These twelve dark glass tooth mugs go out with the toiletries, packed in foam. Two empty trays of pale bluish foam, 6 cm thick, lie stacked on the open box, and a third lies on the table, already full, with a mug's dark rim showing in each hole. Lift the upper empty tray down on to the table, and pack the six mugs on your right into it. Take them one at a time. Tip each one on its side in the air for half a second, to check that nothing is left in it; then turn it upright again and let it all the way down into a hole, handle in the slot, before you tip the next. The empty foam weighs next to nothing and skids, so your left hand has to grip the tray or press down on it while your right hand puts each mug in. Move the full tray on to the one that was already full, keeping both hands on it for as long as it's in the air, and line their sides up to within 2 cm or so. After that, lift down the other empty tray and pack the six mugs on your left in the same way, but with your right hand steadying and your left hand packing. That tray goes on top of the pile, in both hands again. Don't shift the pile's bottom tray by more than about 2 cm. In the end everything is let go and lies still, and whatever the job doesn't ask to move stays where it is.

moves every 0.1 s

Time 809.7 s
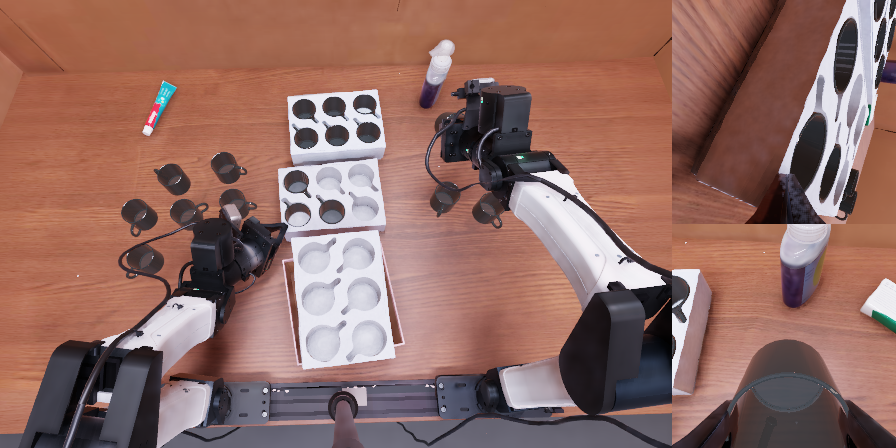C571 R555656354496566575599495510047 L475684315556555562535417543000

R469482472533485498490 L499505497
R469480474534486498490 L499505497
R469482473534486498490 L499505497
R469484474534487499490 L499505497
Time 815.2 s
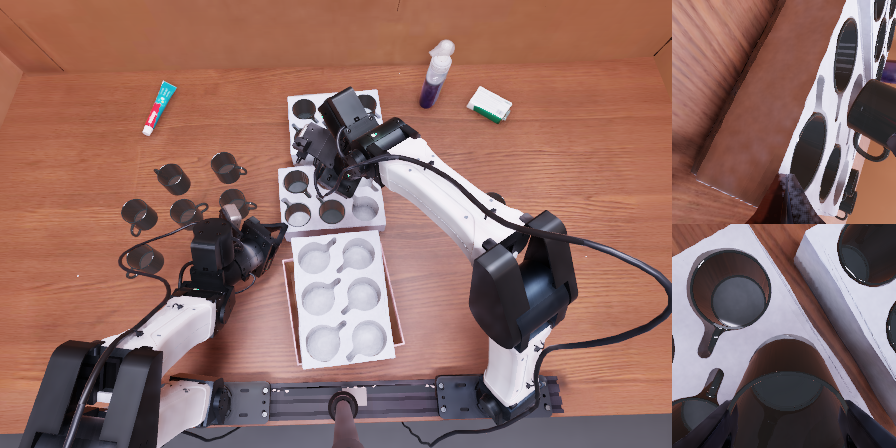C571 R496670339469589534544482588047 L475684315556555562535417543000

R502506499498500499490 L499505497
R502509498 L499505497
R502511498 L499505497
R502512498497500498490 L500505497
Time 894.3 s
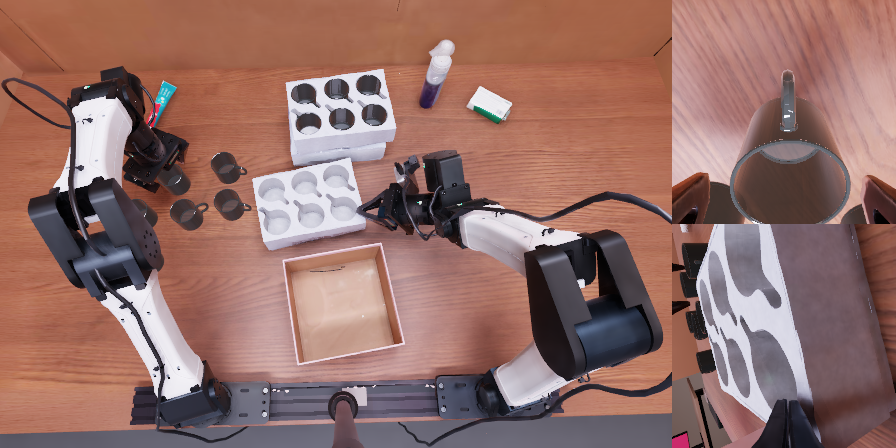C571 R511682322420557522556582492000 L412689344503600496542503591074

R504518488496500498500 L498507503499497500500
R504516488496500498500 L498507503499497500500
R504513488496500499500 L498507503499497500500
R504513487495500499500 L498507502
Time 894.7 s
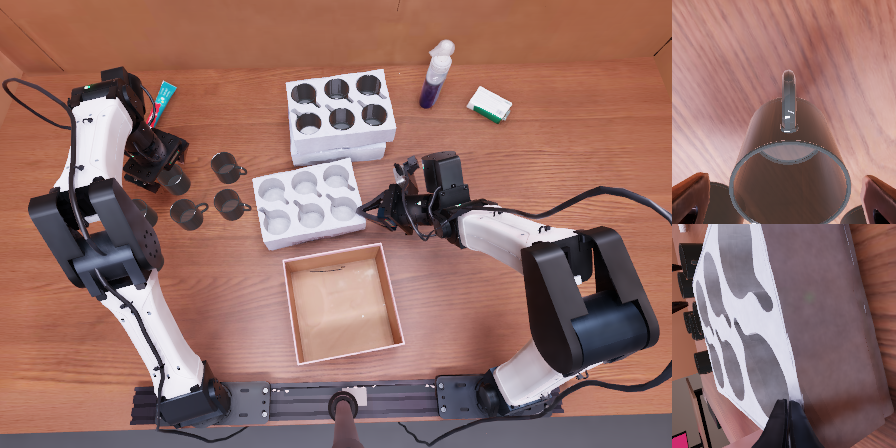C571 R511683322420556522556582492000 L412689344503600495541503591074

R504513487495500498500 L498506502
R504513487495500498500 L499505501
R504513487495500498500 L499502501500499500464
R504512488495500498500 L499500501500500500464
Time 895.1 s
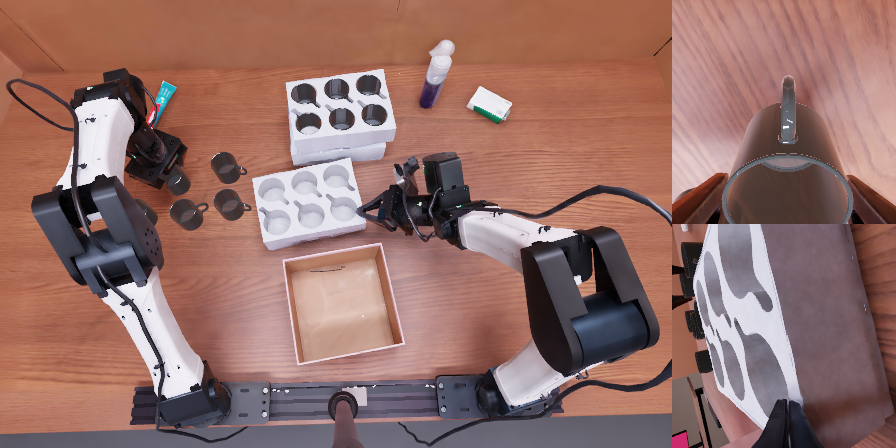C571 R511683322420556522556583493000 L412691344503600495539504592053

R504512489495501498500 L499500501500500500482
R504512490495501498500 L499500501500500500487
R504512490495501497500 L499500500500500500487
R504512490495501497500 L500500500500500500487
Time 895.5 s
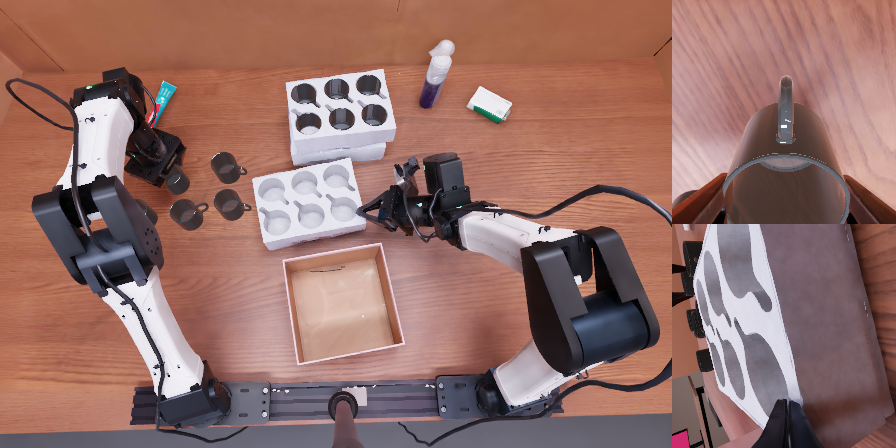C571 R511682322419555522555583493000 L412691345503600495539503592051

R504512490495501497500 L500488500503501501490
R503512490495501497500 L501475500506501502490
R504512491495501497500 L511457500517501505490
R504512491495501497500 L521439500528502507490
R503512491495501497500 L534431498536503508490
R504512491495501497500 L548436498540505507490
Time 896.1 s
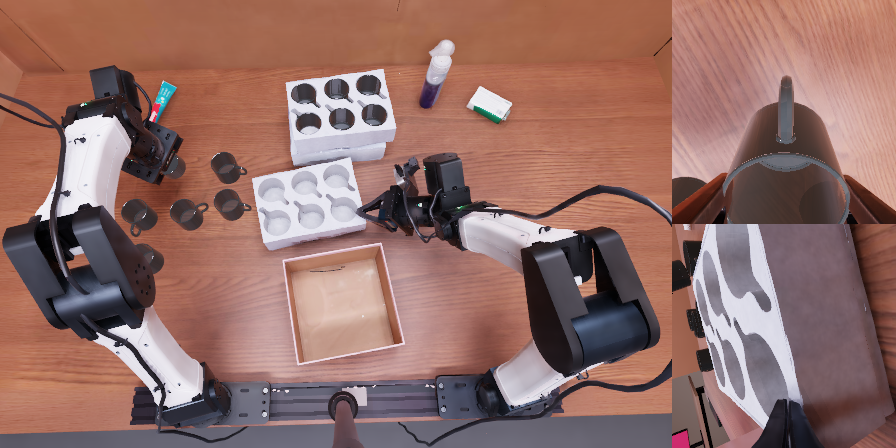C571 R511682322419555522555583493000 L416676348495596528541476588051

R503512491495501497500 L556452493538506504490
R503512491495501497500 L556466488535506501490
R504511491495501497500 L554471487535506498490
R504512491495501497500 L553470487535507497490
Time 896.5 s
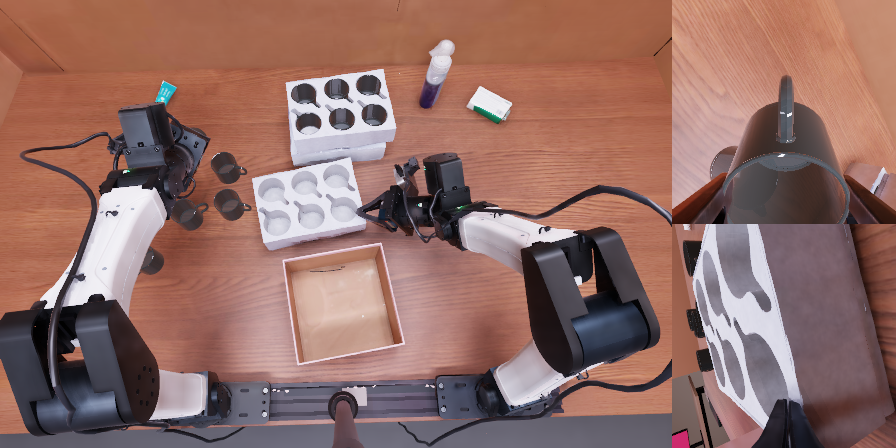C571 R511682322419555522555583493000 L431664350495576565547444568051

R503512491495501497500 L553469487535508495490
R503512491495501497500 L552469488535509493490
R503512491495501497500 L551472487535510491490
R503512491495501497500 L551474487534511490490
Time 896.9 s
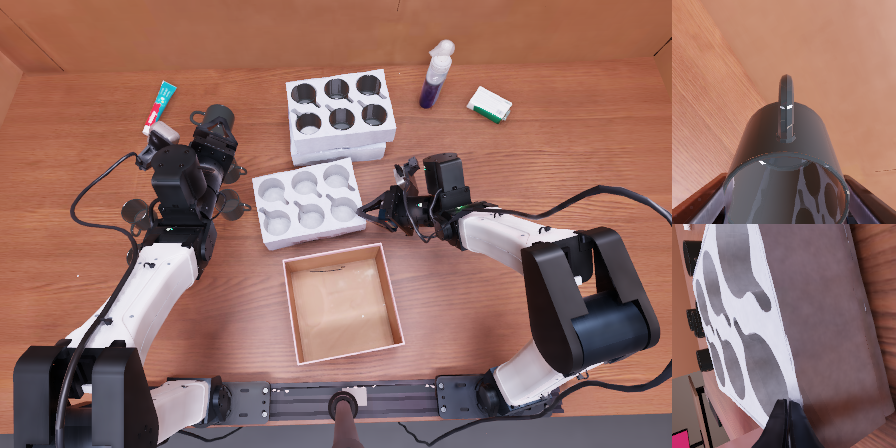C571 R511682322419555522555583493000 L449649350507531595546415524051

R504512491495501497500 L544482486526510491490
R504512491495501497500 L536490488519509492490
R504512491495501497500 L522505491508506495490
R503512491495501497500 L513510492501503498490
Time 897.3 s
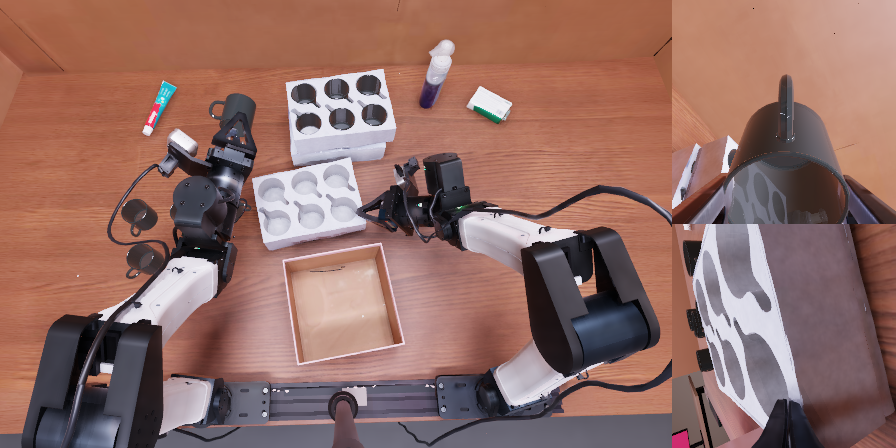C571 R511682322419555522555583493000 L458643349516507599540408500051

R503512491495501497500 L508507493
R503512491495501497500 L507502493
R504512491495501497500 L506502493
R503512491495501497500 L506502493
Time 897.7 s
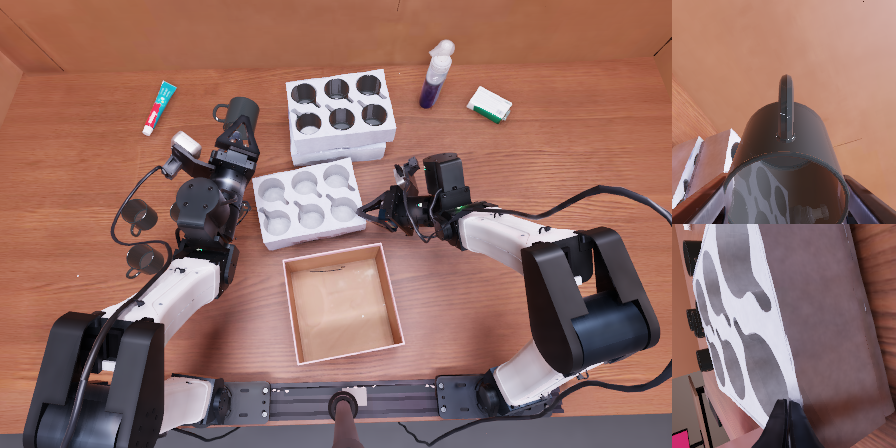C571 R511682322419555522555583493000 L460644348517508598540408501051

R503512491495501497500 L504501494
R504512491495501497500 L502498496
R504512491495501497500 L500496498
R503512491495501497500 L500495498
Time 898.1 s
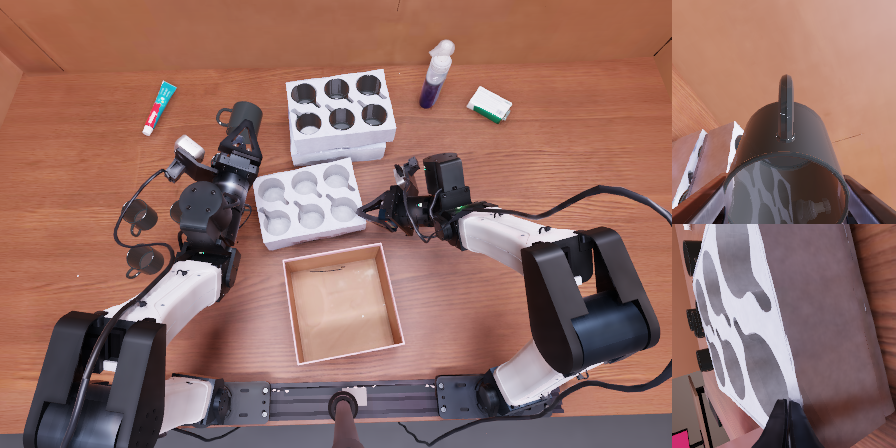C571 R511682322419555522555583493000 L460645348517509598540408501051

R503512491495501497500 L500495499
R504512491495501497500 L500495499
R503512491495501497500 L500496499
R503512491495501497500 L499497500
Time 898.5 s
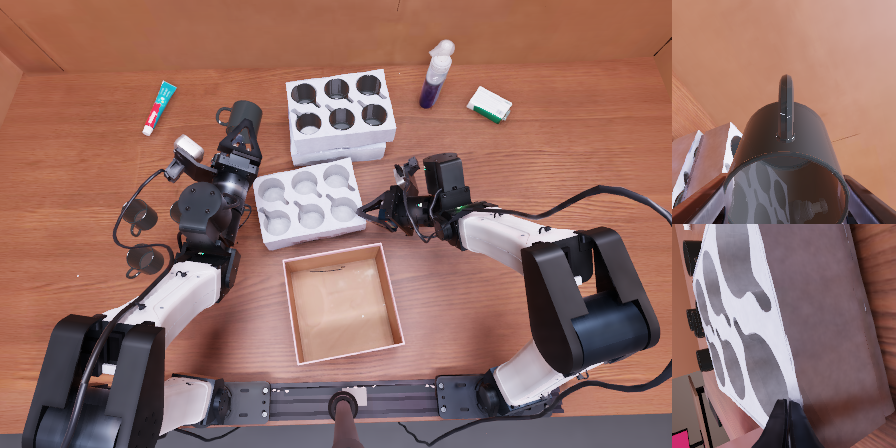C571 R511682322419555522555583493000 L460644347518508598540408500051

R504512491495501497500
R504512491495501497500
R504512491495501497500
R503512491495501497500 L509504496492503500490
R503511491495501497500 L518508491485505499490
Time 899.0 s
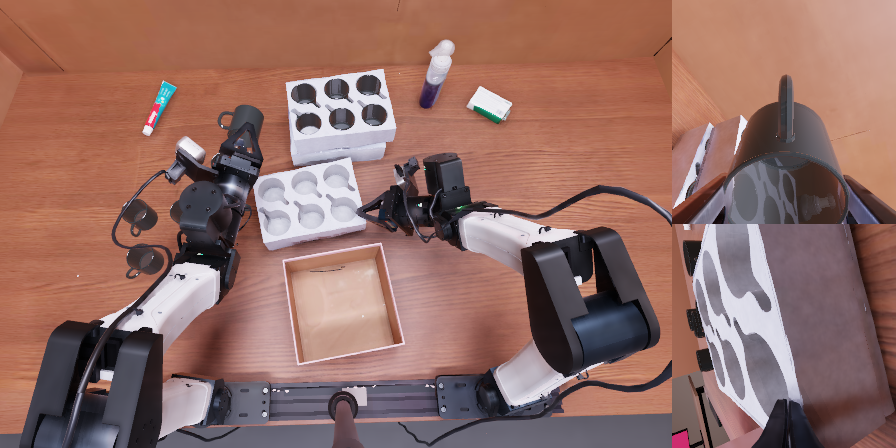C571 R511682322419555522555583493000 L462648345519516597541409508051

R503512491495501497500 L533507485477509498490
R503512491495501497500 L543500484473511496490
R503512491495501497500 L549494484471511496490
R503512491495501497500 L551492485470511496490
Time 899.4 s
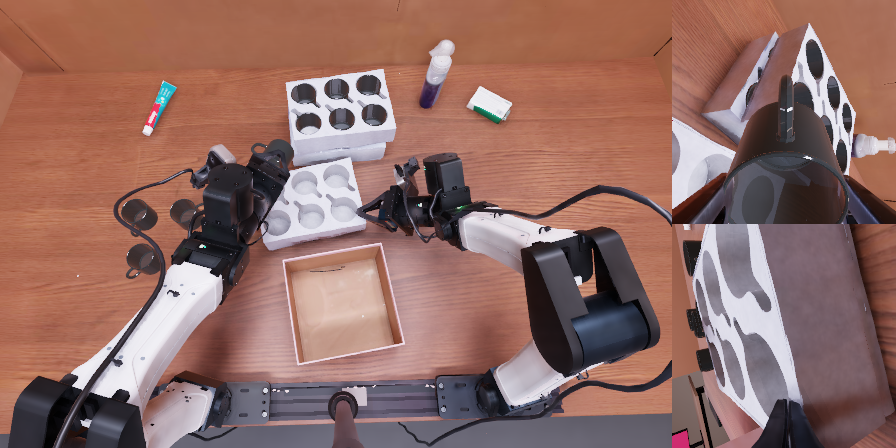C571 R511682322419555522555583493000 L474658335527556579547421539051

R504512491495501497500 L553495485469510498490
R503511491495501497500 L554500486468509499490
R503512491495501497500 L556510485465507502490
R504512491495501497500 L555516484463506505490
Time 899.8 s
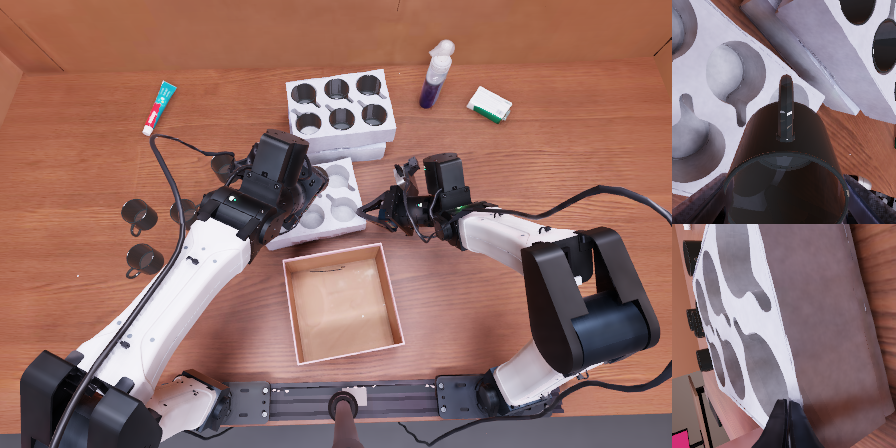C571 R511682322419555522555583493000 L490661325528585545558448562051

R504512491495501497500 L547520489469503506490
R503512491495501497500 L538524494475501505490
R503512491495501497500 L522526499483499504490
R504512491495501497500 L512525502489498502490
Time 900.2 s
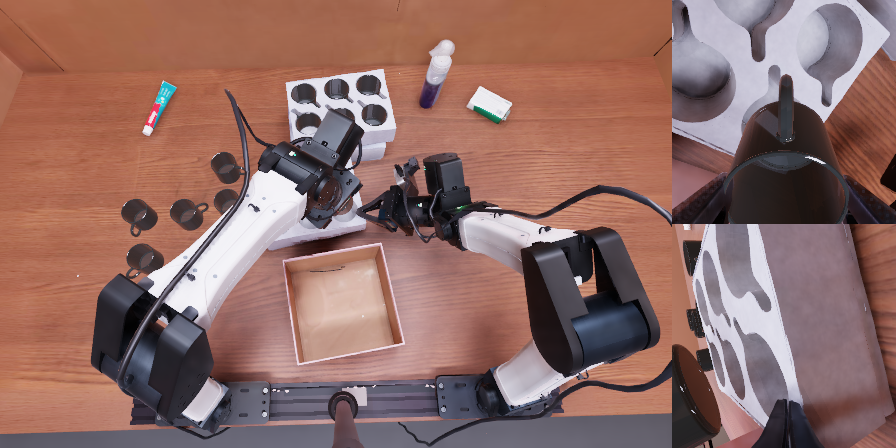C571 R511682322419555522555583493000 L500669321522596520565471570051

R504512491495501497500 L507515502494497500490
R503512491495501497500 L505507502496498499490
R503511491495501497500 L505504502497498499490
R503512491495501497500 L505504502497498499490
R503512491495501497500 L505504502497498499490
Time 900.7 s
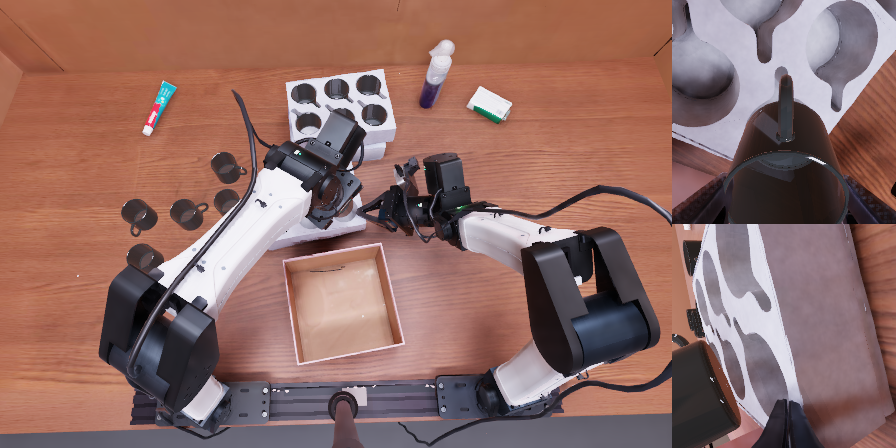C571 R511682322419555522555583493000 L500671321521596518565473571051

R504512491495501497500 L505504502497498499490
R504512491495501497500 L504504501497499499490
R503512491495501497500 L503503500
R503512491495501497500 L502501500
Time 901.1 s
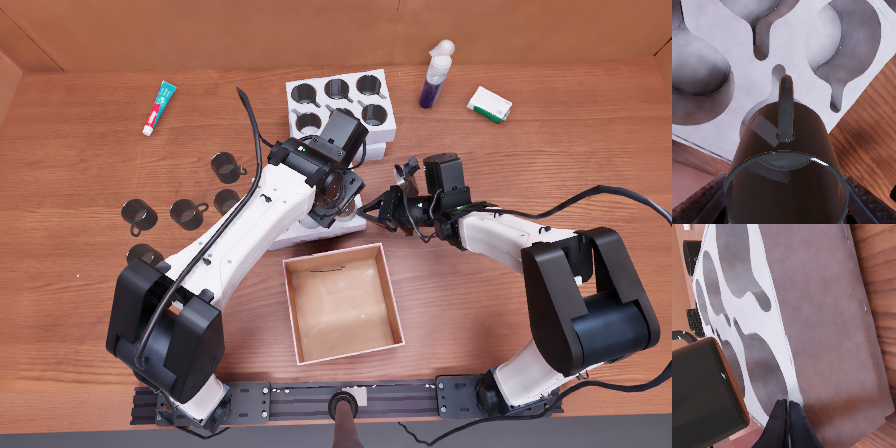C571 R511682322419555522555583493000 L501672321521596516564474573051

R503512491495501497500
R504512491495501497500
R503512491495501497500
R503512491495501497500
R504512491495501497500 L502502498
R504512491495501497500 L504503497499501501490
R504512491495501497500 L503505497
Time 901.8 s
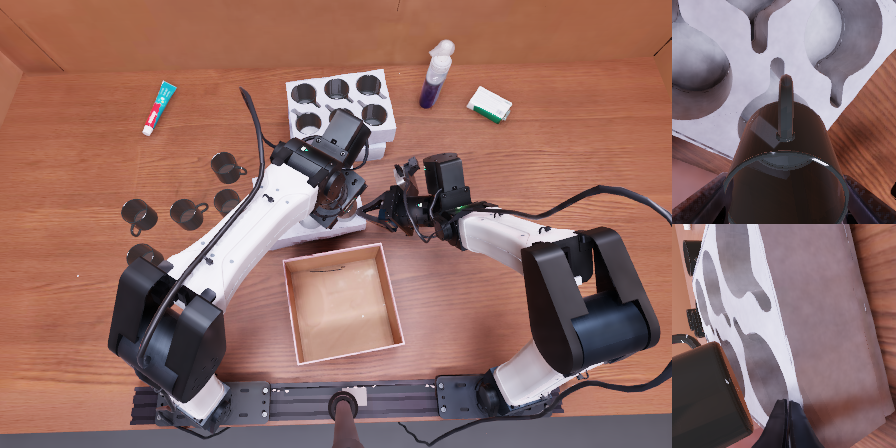C571 R511682322419555522555583494000 L502672321521597515564475572051

R503512491495501497500 L501506499
R503512491495501497500 L499506500499500501490
R503512491495501497500 L499508499498500501490
R503512491495501497500 L498509499
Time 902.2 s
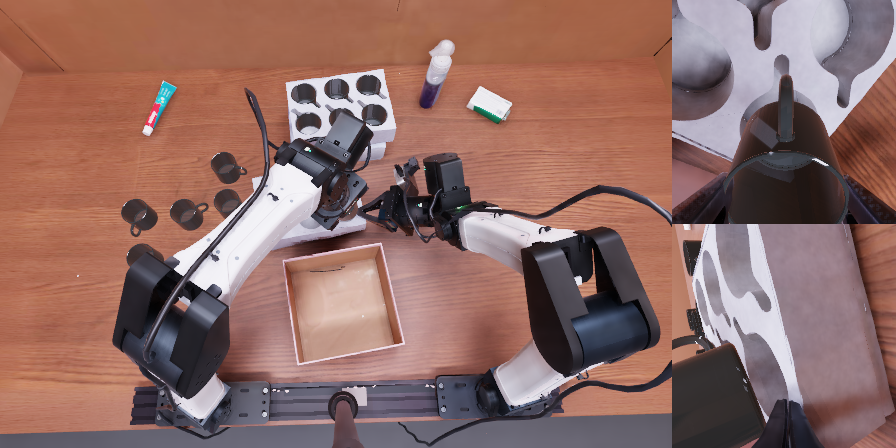C571 R511682322419555522555583494000 L503674320520597514565476573051

R503512491495501497500 L497509499498500502490
R503512491495501497500 L496508498
R503512491495501497500 L496510498498500502490
R503512491495501497500 L496510498497500502490
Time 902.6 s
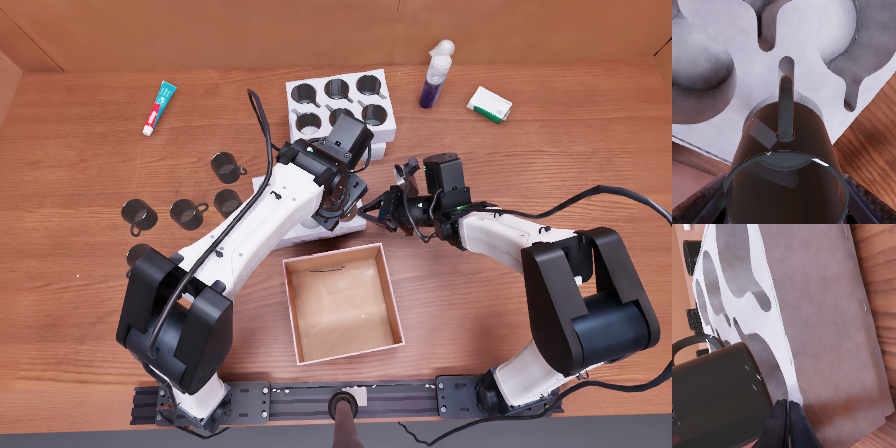C571 R511682322419555522555583494000 L502675320520597513565478573051

R503512491495501497500 L496512498497500502490
R503512491495501497500 L497513497499500506490
R503512491495501497500 L498515496500499509490
R503512491495501497500 L499516497496499511490
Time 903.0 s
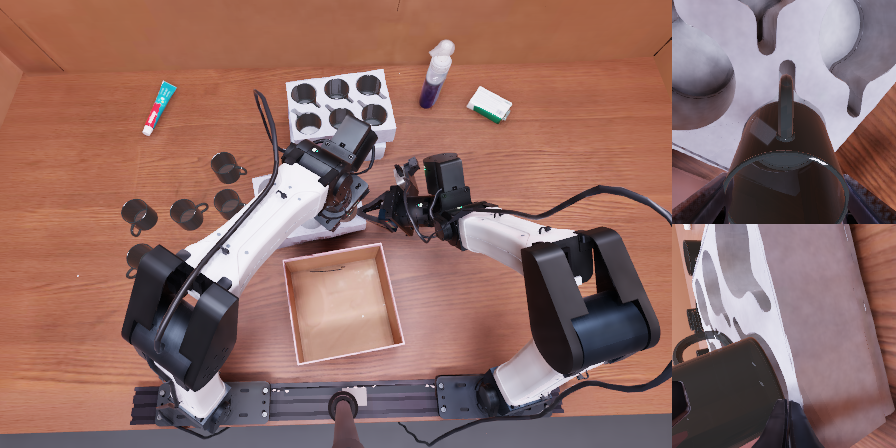C571 R511682322419555522555583493000 L503677321516598513565480573051

R503512491495501497500 L499516498492499511490
R503512491495501497500 L500516502489500510490
R503512491495501497500 L501517503488500510490
R503512492495501497500 L501519503490501508490
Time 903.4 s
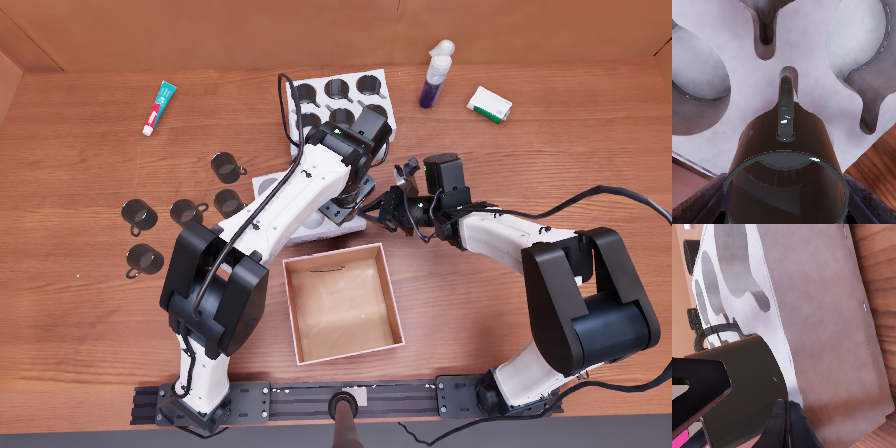C571 R511682322419555522555583493000 L503681322505600501566496575051

R503512492495501497500 L501520504494501506490
R503512492495501497500 L500513502497501503490
R503512492495501497500 L499506501
R503512492495501497500
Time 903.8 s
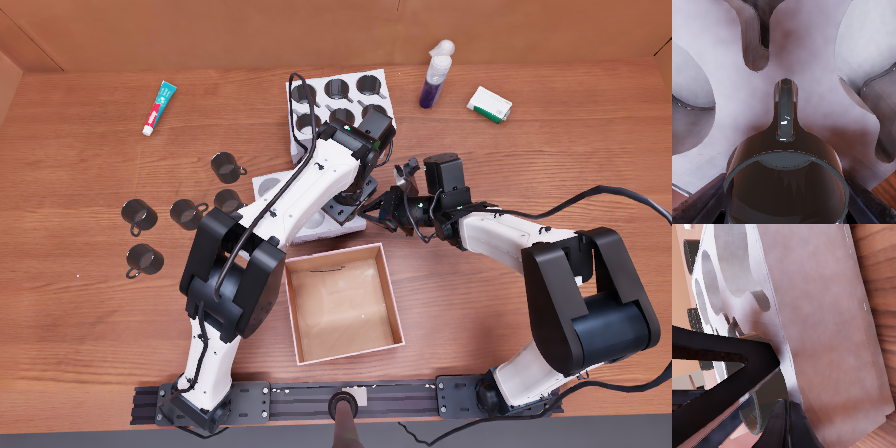C571 R511682322419555522555583493000 L504685322502600497566501575051

R503512492495501497500
R503512492495501497500
R503512492496501497500
R503512492495501497500
R503512492495501497500
R503512492495501497500
R503511492496501497500
R503512492496501497500
R503512492495501497500
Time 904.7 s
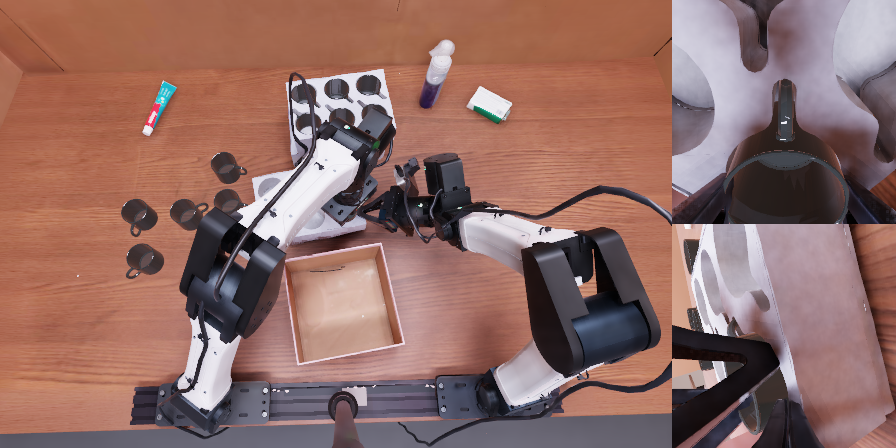C571 R511682322419555522555583493000 L504685322502600497567501574051

R503512492495501497500
R503512492495501497500 L499500500500500501514
R503512492495501497500 L499500500500499501512
R503512492495501497500 L500500501500499501508
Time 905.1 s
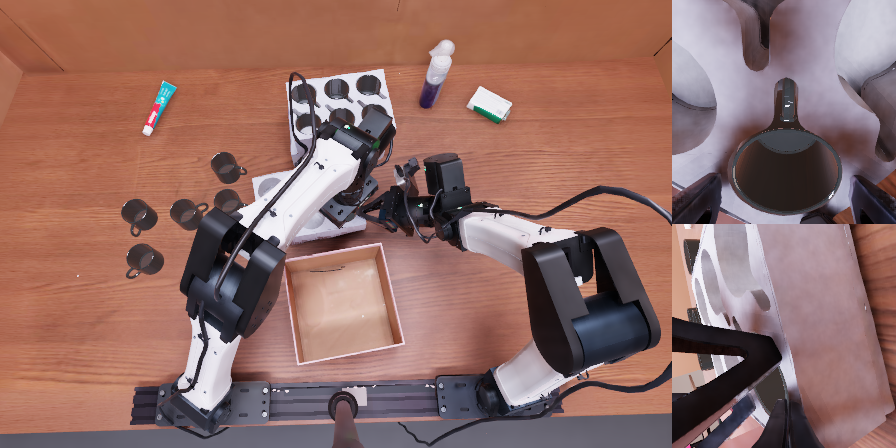C571 R511682322419555522555583493000 L504685322502600496567501574062

R503512492495501497500
R503512492496501497500
R503512492496501497500
R503512492495501497500 L499491500502500499500
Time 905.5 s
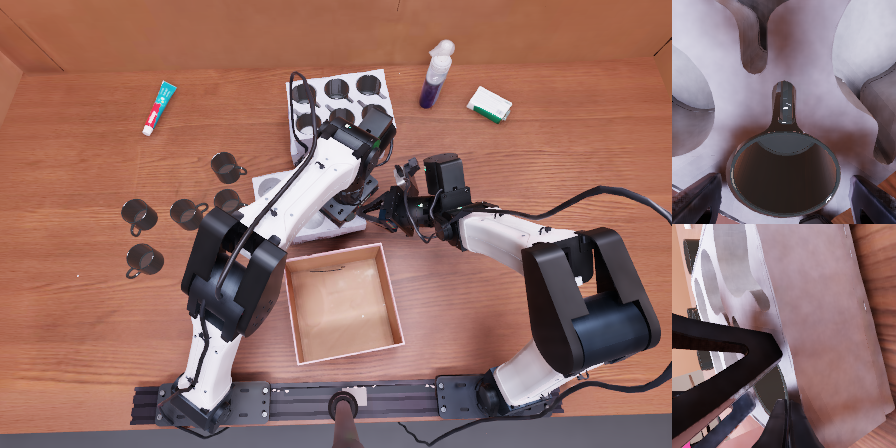C571 R511682322419555522555583493000 L504685322501600497567502574062

R503512492495501497500 L499482500504500497500
R503511492496501497500 L482475500506501497500
R503512493496501497500 L464469499508503496500
R503512492495501497500 L440470499508505497500
R503512492495501497500 L423477502507506499500
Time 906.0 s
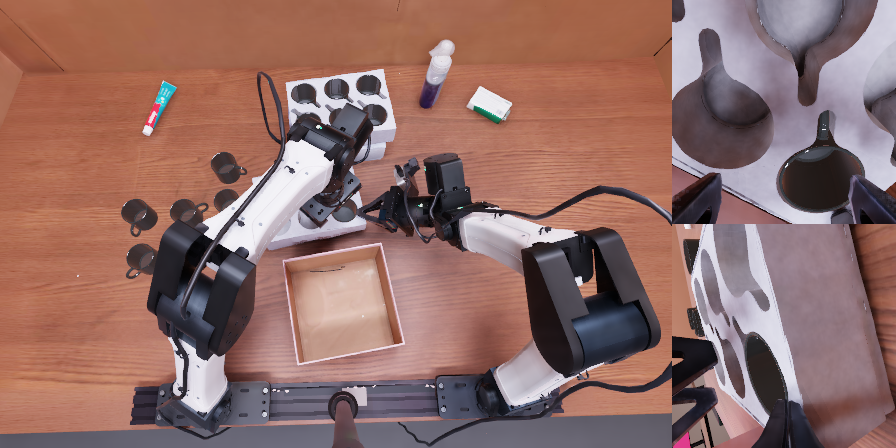C571 R511682322419555522555583493000 L492679322504600501568497573062

R503512492496501497500 L416487499504506501500
R503512492496501497500 L417493496503508502500
R503512492495501497500 L419494496503508502500
R503512492495501497500 L419492496504508502500
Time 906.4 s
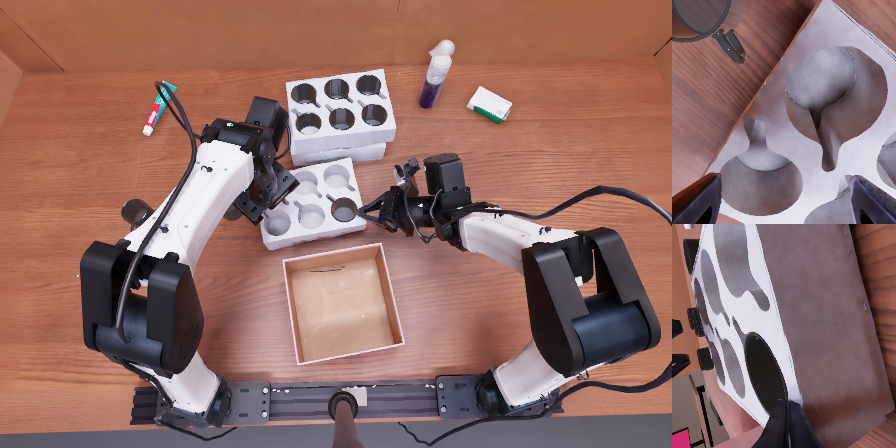C571 R511682322419555522555583493000 L464678323502600502568497573062

R503512492495501497500 L420492496504507502512
R503512493496501497500 L420492495504507503512
R503512493496501497500 L421493495503507503506
R503512492495501497500 L422493494503508503500
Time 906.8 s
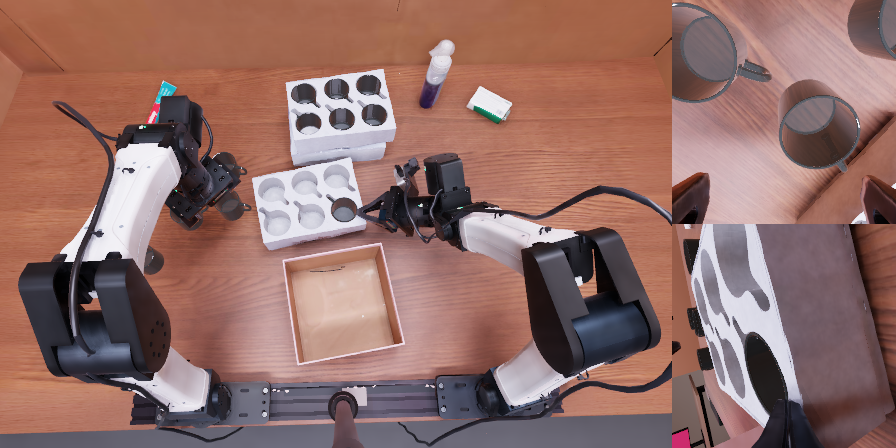C571 R511682322419555522555583493000 L436678323500600503568498573073

R503512492495501497500 L422493495503508504500
R503512492496501497500 L422493497503509504500
R503512492495501497500 L421493501503509504500
R503512492495501497500 L420496502501510504500
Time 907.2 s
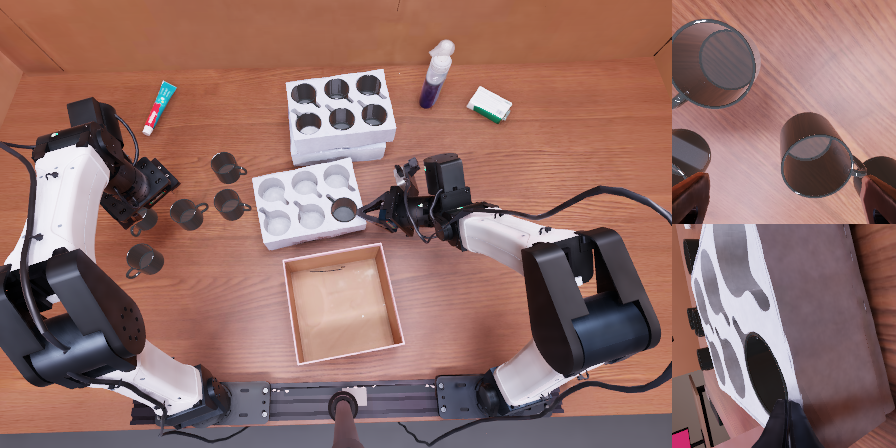C571 R511682322419555522555583493000 L409676323496600506569498572073

R503512493496501497500 L445506499498510502500
R503511493496501497500 L468513499497509500500
R503512492495501497500 L488510499498507499500
R503512492495501497500 L496503501500505499500
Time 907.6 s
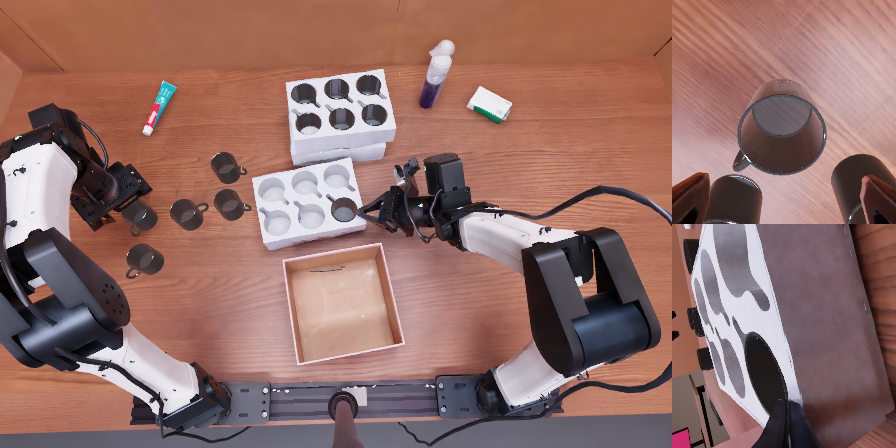C571 R511682322419555522555583493000 L398680322496600502574502568073

R503512493496501497500 L498497501501503500500
R503512493496501497500 L498496501
R503512492495501497500 L498496501
R503512492495501497500 L499497501
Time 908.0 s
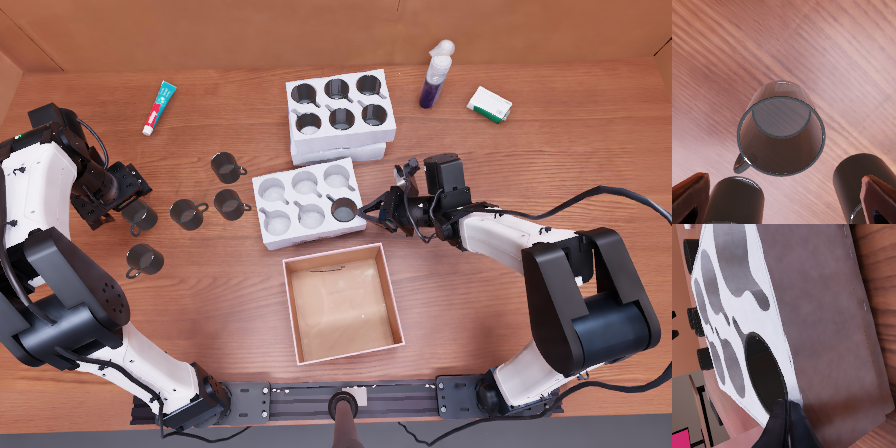C571 R511682322419555522555583493000 L398680322496600502575502566073

R503512493496501497500 L499497500
R503512492495501497500 L499498500
R503512492495501497500
R503512493495501497500
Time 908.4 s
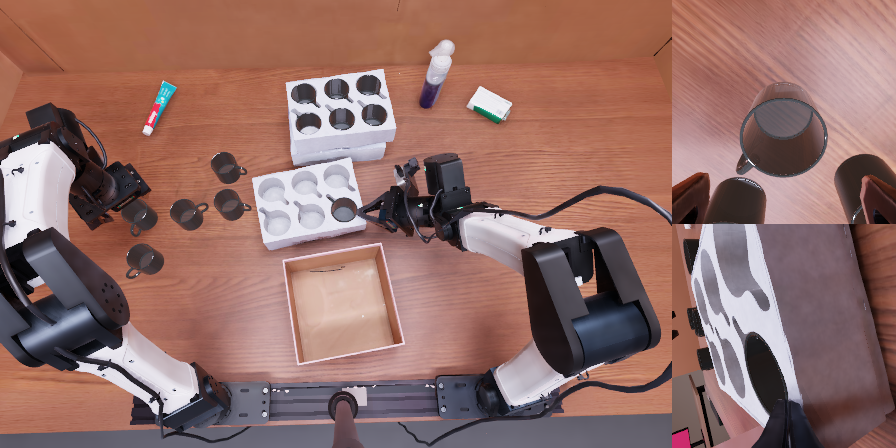C571 R511682322419555522555583493000 L398680322496600502575502566073

R503511493496501497500
R503512493496501497500
R503512493495501497500
R503512493495501497500
R503512493496501497500
R503512493496501497500
R503512492495501497500
R503512492495501497500 L497511503498500498500
R503512493496501497500 L494524507495500497500
R503512493496501497500 L495534505493500496500
R503512492495501497500 L500542499490500495500
